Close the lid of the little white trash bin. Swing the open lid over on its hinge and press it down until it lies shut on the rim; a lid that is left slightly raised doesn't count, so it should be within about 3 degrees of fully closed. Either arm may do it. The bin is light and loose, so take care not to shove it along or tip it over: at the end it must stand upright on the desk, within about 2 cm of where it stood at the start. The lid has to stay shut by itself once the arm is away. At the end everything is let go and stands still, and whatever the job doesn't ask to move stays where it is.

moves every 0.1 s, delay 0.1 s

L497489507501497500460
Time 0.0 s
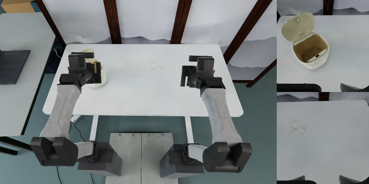C559 R567668364503570572600501495074 L439666372500566575600501500073

L493478515503493501460
L487468532505488501460
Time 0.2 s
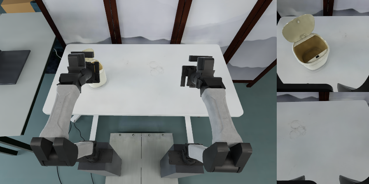C559 R567668364503570572600501495074 L438663373499564577600501500049

L480471544504483501462
L477484546501482500483
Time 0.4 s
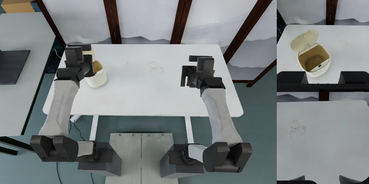C559 R567668364503570572600501495074 L437654379495560580600502505008

L477495542500483500500
L478499538500484500500
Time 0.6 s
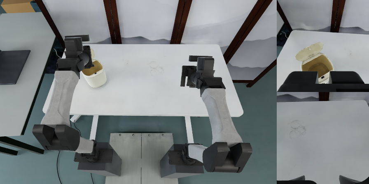C559 R567668364503570572600501495074 L435650387490557581599502512000

L481503526499487500500
L479504527500487500500
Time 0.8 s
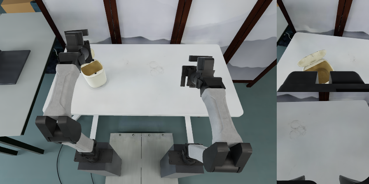C559 R567668364503570572600501495074 L433648393485556581598502517000

L477504532501486500500
L474505539501484500500
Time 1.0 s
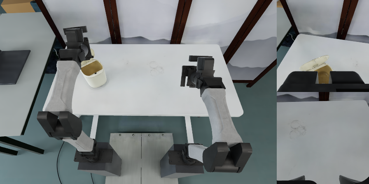C559 R567668364503570572600501495074 L430647397481554582598502522000

L479509530500487500500
L478512530500487500500
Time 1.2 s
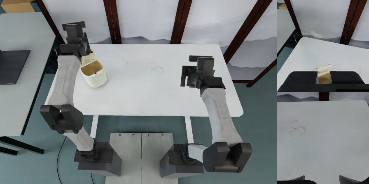C559 R567668364503570572600501495074 L428646403476553581596502527000

L476511533501486500500
L474510534502486500500
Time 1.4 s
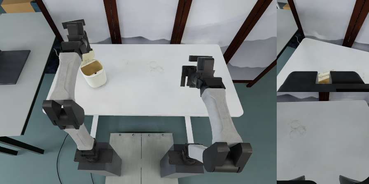C559 R567668364503570572600501495074 L426645408472552581595501532000

L474517531501487500500
L475520527500488500500
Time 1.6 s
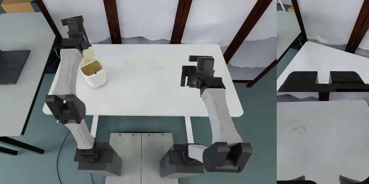C559 R567668364503570572600501495074 L423645413468549581593501537000

L477519524500489500500
L483518516499491499500
